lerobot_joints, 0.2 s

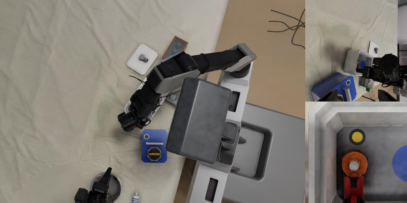R joints 47 134 -99 40 -14 64, 296 -24 75, 1 1 -100, -31 -95 -1, 4. L joints 4 104 -90 61 -51 4, 346 219 274, 1 -76 -64, -1 -64 76, 45. Camera 235 71 1062, 5 -17 -98, -96 -28 0
{"right_j1.pos": 47.0, "right_j2.pos": 134.3, "right_j3.pos": -98.7, "right_j4.pos": 40.3, "right_j5.pos": -14.0, "right_j6.pos": 64.1, "right_grip.pos": 5, "left_j1.pos": 3.6, "left_j2.pos": 103.6, "left_j3.pos": -90.4, "left_j4.pos": 60.6, "left_j5.pos": -50.9, "left_j6.pos": 4.4, "left_grip.pos": 48}

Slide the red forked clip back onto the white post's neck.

{"right_j1.pos": 47.0, "right_j2.pos": 134.2, "right_j3.pos": -98.0, "right_j4.pos": 39.7, "right_j5.pos": -14.2, "right_j6.pos": 64.3, "right_grip.pos": 0, "left_j1.pos": 3.6, "left_j2.pos": 103.6, "left_j3.pos": -90.4, "left_j4.pos": 60.6, "left_j5.pos": -50.9, "left_j6.pos": 4.4, "left_grip.pos": 49}
